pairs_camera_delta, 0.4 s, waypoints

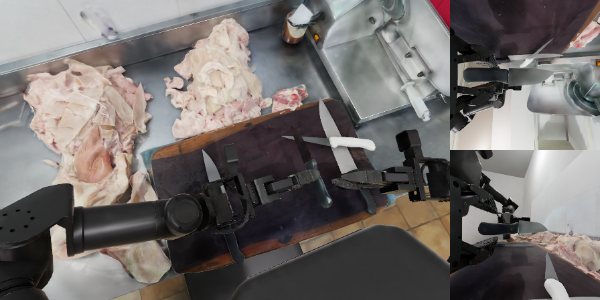R 269 74 660, -100 0 -1, -1 27 96, 57. L 216 64 672, 93 -23 29, 20 -33 -92, 33. Camera 807, 0 -32 -95

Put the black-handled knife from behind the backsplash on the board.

R: position x=+0 y=+0 z=+0 rotation rx=+0.0 ry=+0.0 rz=+0.0 grip=+1 | L: position x=-13 y=+34 z=+2 rotation rx=-8.0 ry=-22.9 rz=+8.1 grip=-33
